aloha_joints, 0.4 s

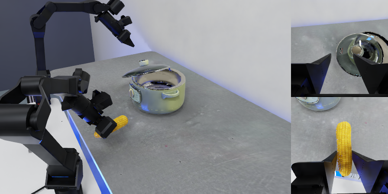R joints 60 63 36 -40 24 44, 175 -134 86, 53 10 -84, 20 -98 2, 31. L joints -1 98 94 -45 10 4, 459 264 241, 64 -17 -75, -18 -98 7, 59. Camera -6 -771 586, 41 76 -50, 88 -47 0
[-0.015, 1.704, 1.635, -0.787, 0.166, 0.074, 0.68, 1.053, 1.103, 0.622, -0.701, 0.426, 0.761, 0.36]

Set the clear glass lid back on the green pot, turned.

[-0.024, 1.703, 1.554, -0.678, 0.261, 0.024, 1.00, 1.053, 1.103, 0.622, -0.701, 0.426, 0.761, 0.00]
